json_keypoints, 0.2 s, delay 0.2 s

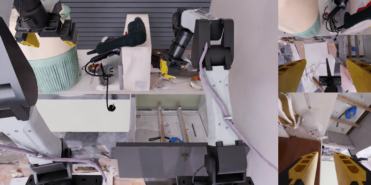R 449 -106 96, -9 35 -93, -96 -27 -1, 36. L 278 253 307, 47 -1 -88, -1 -100 1, 94. Camera -253 -2 544, 79 1 -62, 1 -100 0
{"right": {"points": [460.3, -148.1, 207.7, 476.3, -98.1, 96.2, 422.6, -113.0, 95.8]}, "left": {"points": [222.0, 254.8, 412.6, 277.7, 196.2, 307.2, 278.5, 310.0, 305.8]}}

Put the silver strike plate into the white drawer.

{"right": {"points": [472.8, -123.4, 172.5, 488.6, -68.5, 63.3, 433.5, -79.9, 64.1]}, "left": {"points": [222.0, 254.8, 412.7, 277.9, 195.9, 307.6, 278.7, 309.9, 306.0]}}
